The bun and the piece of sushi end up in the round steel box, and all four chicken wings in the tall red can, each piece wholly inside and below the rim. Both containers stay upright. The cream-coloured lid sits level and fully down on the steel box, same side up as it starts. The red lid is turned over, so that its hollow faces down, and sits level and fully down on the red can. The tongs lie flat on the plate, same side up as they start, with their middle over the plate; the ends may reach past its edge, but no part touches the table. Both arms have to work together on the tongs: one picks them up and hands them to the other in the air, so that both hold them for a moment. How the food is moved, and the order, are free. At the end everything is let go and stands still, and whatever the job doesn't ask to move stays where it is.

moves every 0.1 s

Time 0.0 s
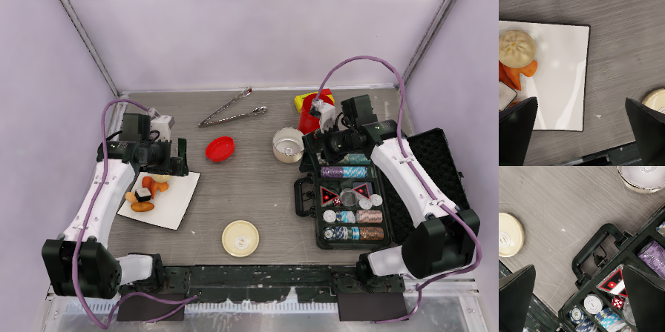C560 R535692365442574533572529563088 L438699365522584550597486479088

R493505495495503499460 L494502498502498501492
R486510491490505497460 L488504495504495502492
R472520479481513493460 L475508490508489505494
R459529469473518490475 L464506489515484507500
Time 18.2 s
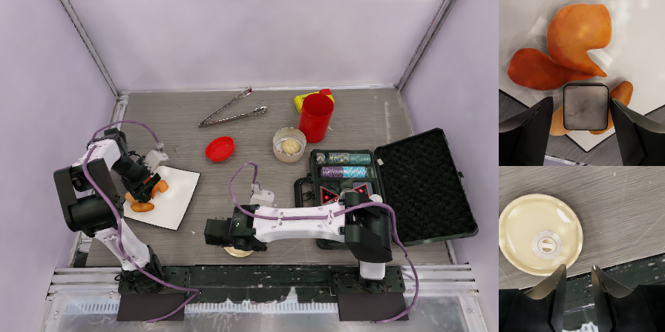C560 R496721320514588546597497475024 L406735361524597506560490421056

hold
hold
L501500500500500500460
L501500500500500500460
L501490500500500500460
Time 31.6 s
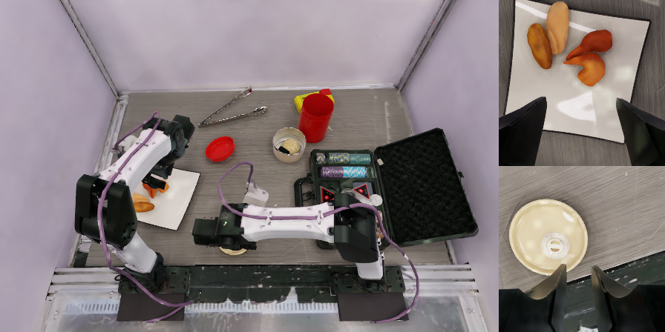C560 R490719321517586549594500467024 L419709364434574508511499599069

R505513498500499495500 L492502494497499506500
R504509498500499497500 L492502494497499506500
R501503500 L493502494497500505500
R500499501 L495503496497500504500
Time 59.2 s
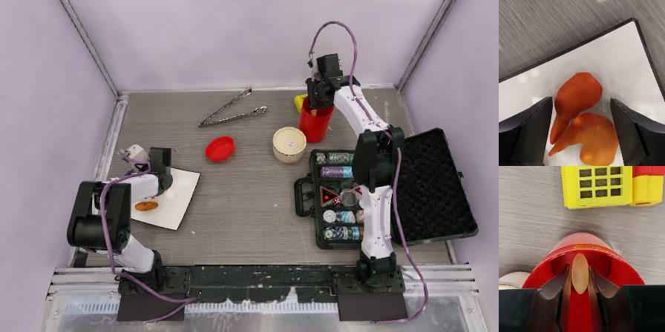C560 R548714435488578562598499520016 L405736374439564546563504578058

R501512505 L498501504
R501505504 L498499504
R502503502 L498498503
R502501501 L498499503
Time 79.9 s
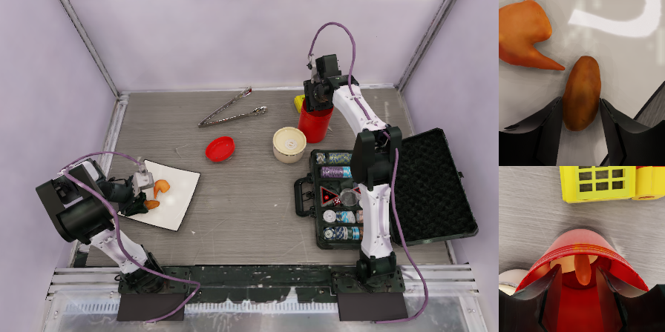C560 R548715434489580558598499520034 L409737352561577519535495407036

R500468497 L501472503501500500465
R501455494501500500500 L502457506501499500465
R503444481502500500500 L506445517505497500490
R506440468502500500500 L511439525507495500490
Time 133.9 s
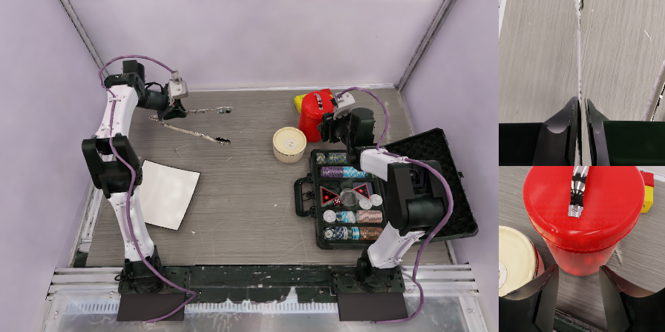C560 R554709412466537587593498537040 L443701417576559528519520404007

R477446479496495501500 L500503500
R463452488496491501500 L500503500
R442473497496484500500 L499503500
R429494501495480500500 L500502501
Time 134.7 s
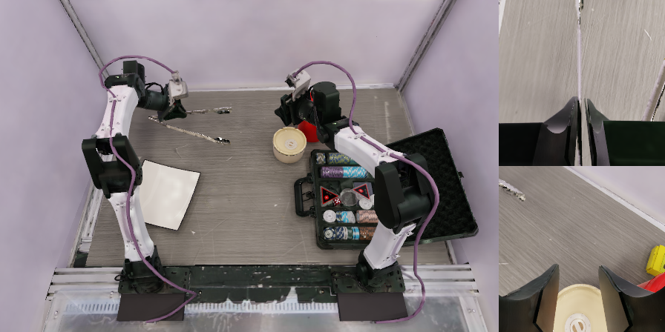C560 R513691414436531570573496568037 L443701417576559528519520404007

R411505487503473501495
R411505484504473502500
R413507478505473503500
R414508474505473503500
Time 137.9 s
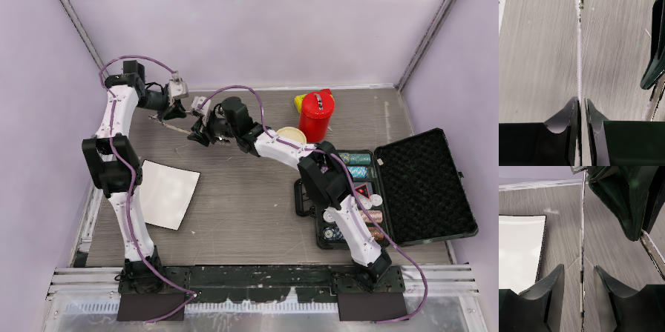C560 R444703399405522524522490597029 L442701417575560528519520404007

R499506508499504501500
R500500506499504501500
R500495506500504502500
R500493506500503502500
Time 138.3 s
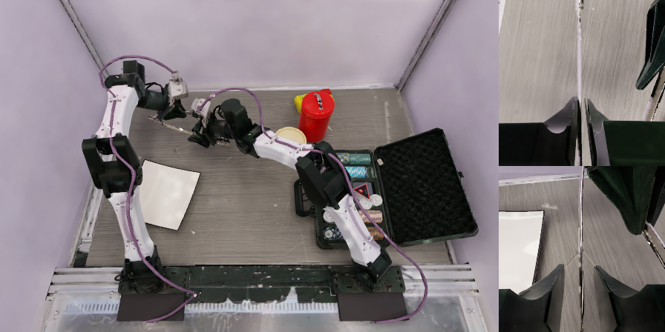C560 R444705399406523525523490597029 L442701417575560528519520404007

R500494505500503502500
R500494505500503502500
R500496504500503501472
R500497504500502501472
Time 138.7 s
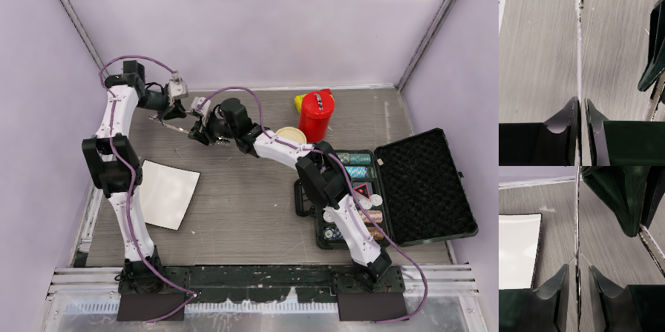C560 R443704400406522526525491596012 L442701417575559528519520404007

R500498502500501501482
R499498501500501501495
R500498501500501501495
R500498502500501501495
R500498501
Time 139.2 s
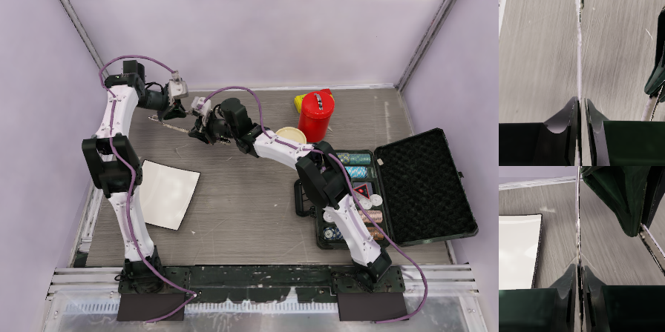C560 R443704400406522526525491596006 L442701417575560528519520404007

R500498502
R500499501 L500500499500500500520
R500499501 L500501499500500500520
L501491497500500500518
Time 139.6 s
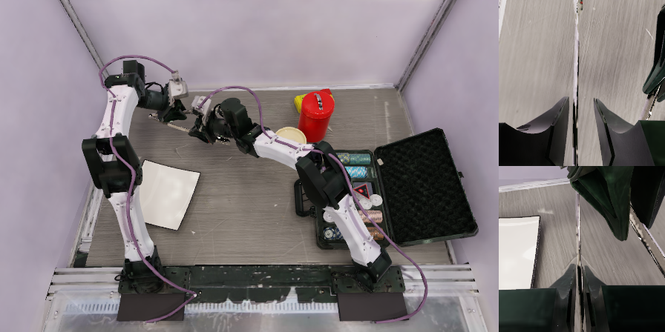C560 R443704401406521528527492596005 L442701417575560528519520404025

L502481495
R500501498 L502464492
R500501498 L501451489
R500501498 L489454486497495500500
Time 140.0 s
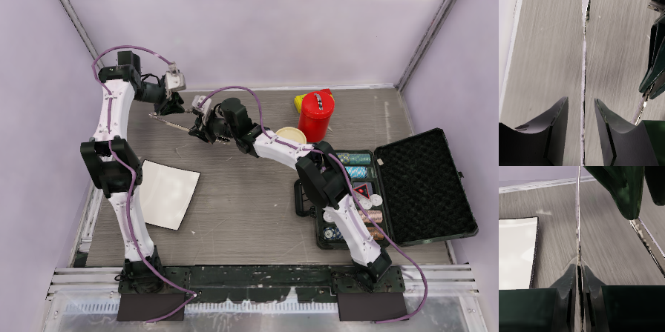C560 R443704401407521529528492596005 L442690418575558531519525405026

R500501498 L477466484494491500500
R500501498 L454484481488482499500
R500501498 L430490482487474500500
R493504490500497498496 L421489481488470500500
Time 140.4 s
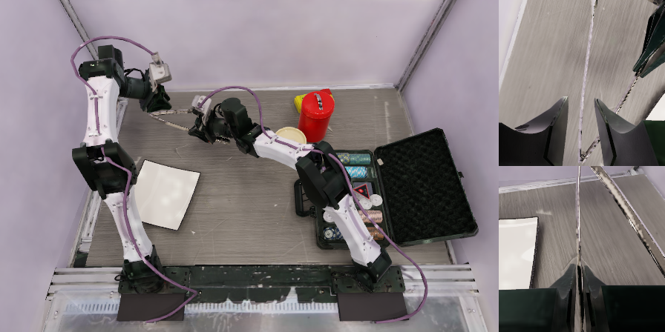C560 R443704401406521529527492596005 L430685415571560537534517408026

R486506483499496497496 L423485478491470501500
R474511467497494494496 L444483477493476502500
R463515452495492491496 L461483480496482502500
R457517440495491489496 L476486486497487502500
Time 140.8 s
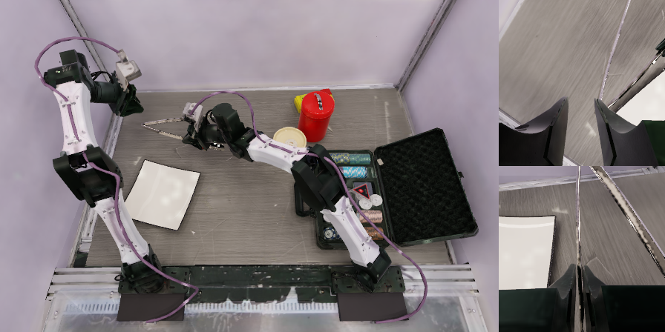C560 R436706392406525522521493598005 L412682411561563548555510417026

R457518436495492488496 L482492488498491502500
R464520437495493487496 L487494491499493502500
R470522441496494486496 L490494492500495503500
R477522444496495485496 L492491494501496503500
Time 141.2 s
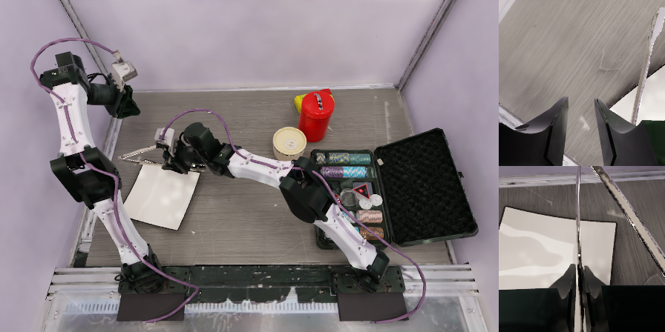C560 R423711371407534509508496600005 L410683410560564549559507419026

R480521446497495485496 L494489495502497504500
R486517455498497487496 L494489496502498503500
R491514464499498489496 L494489496503498503500
R497511478500500491496 L495490496503498503500
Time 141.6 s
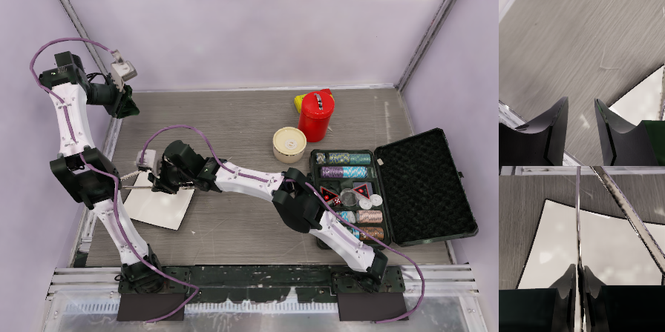C560 R417715355410544502501498600005 L409682409558564550560508420026

R500508489500501493496 L495491497502498503500
R502505498501502495496 L497496498
R502502501501502496496 L499503501
R502501501501501497496 L499506502
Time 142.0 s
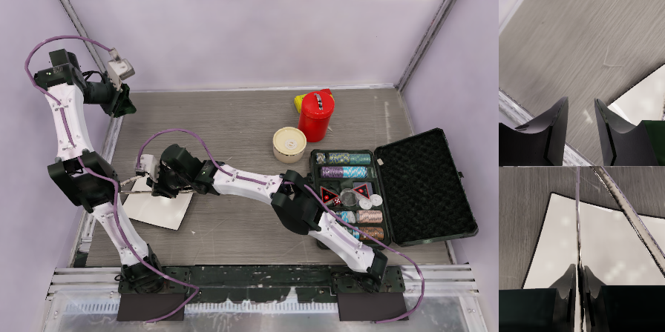C560 R417717353412547502501498600005 L408678408556565552560511421026

L500506502
L500506502
L500506502
L500505502
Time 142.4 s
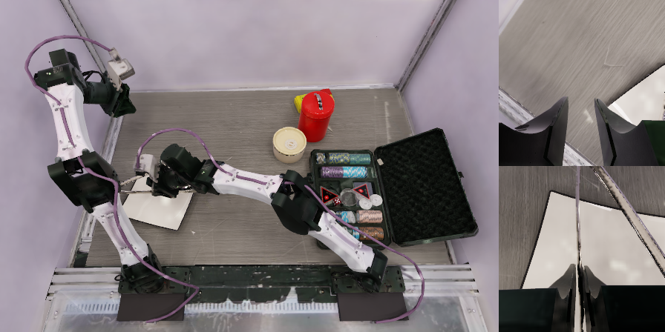C560 R417717353412548502501498600005 L408678408556565552561511421026

L500505502
L500505502
L500505502
L500504501
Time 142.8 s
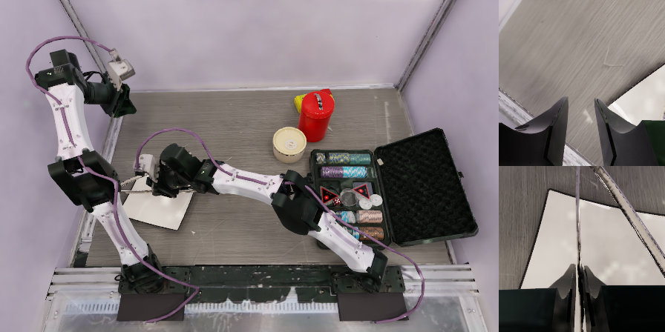C560 R417717353413549503502497600005 L408680408556565552561510421026

L501502501
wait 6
R498510500500500501496
R497522499501500502496
R496533498
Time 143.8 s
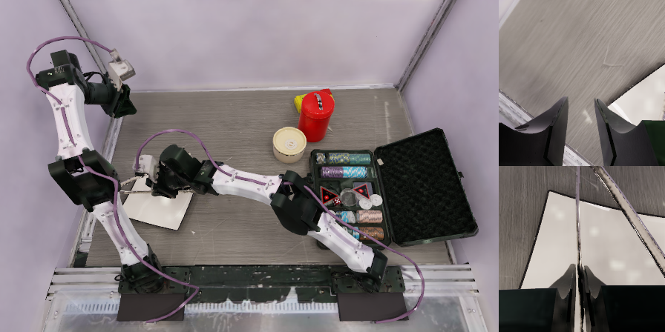C560 R416718353412548503502496600005 L408680409556565551561510421026

R497543496
R500543496
R501537496
R502526498499501499496
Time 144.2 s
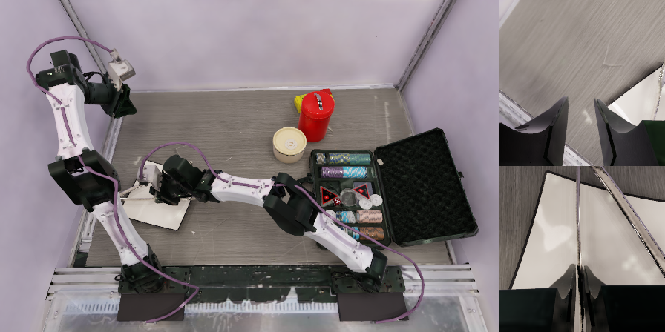C560 R416729352413549503501497600005 L408680409556565551561510421026

R502518499
R502513499
R503511499
R504512498
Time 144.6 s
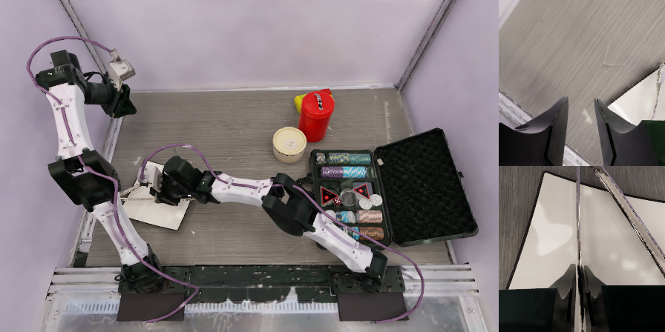C560 R415730353412547503502496600005 L408680409556565551561510421026

R504513498
R505514498
R505514497
R504512497
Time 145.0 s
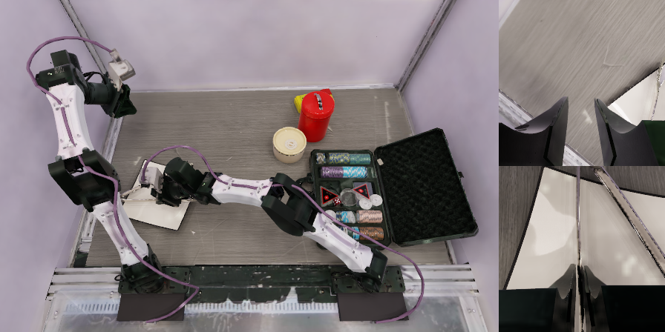C560 R416732352412548503502496600005 L408680409556565551561510421026

R502507499
R499500500499500500522
R499501499499500500522
R500501499499500500519
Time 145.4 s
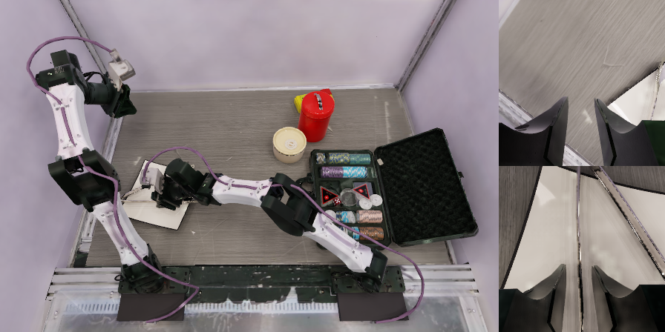C560 R416732352412548504502496600026 L408680409556565551561510421026

hold
R500493499499500500500
R500484500500500502500
R500466499501500504500
R501450500503500507500
R513441495503500507500
R524433491503500507500
